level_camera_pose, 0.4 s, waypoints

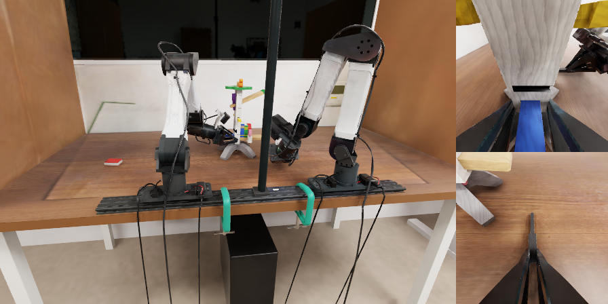R 197 359 867, -3 65 76, 100 -5 8, 11. L 26 311 978, 95 29 15, 15 -1 -99, 44. Camera 378, 0 36 93, 100 0 0
R549590467497565576600495508011 L506578495595529515515499401044

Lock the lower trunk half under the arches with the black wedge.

R538570465479567572598513516000 L506577495595528513514500401032
